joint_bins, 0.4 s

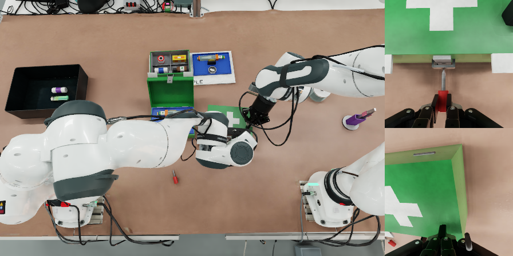R joints 46 6 -9 -146 46 133 9, 252 -209 88, -42 32 -85, -23 -94 -25, 0. L joints -87 39 7 -103 18 144 -91, 153 -121 38, 26 -3 -96, -10 -100 0, 15. Camera -99 25 1034, 35 1 -94, 0 -100 -1

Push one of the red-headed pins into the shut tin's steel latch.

128 128 128 128 128 128 128 0 129 128 128 129 128 128 129 0
